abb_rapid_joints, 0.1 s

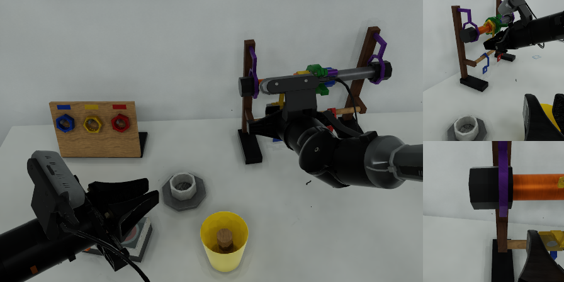R joints 32 119 -70 50 -28 -38, 514 -80 144, 92 12 -38, 12 -99 -1, 25. L joints 2 81 -21 64 -64 -33, 288 133 202, 61 -78 -17, -79 -61 0, 19. Camera 10 33 579, 70 2 -71, -1 -100 -4
T_ROB_R: MoveAbsJ [32.1,119.3,-70.4,50.1,-28.5,-38.2], vmax, fine, tool0;
T_ROB_R: g_MoveTo 24.8;
T_ROB_L: MoveAbsJ [2.4,81.5,-20.7,64.2,-64.3,-32.6], vmax, fine, tool0;
T_ROB_L: g_MoveTo 18.7;

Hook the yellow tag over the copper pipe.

T_ROB_R: MoveAbsJ [31.2,120.7,-73.7,51.1,-26.8,-40.2], vmax, fine, tool0;
T_ROB_R: g_MoveTo 14.6;
T_ROB_L: g_MoveTo 20.0;
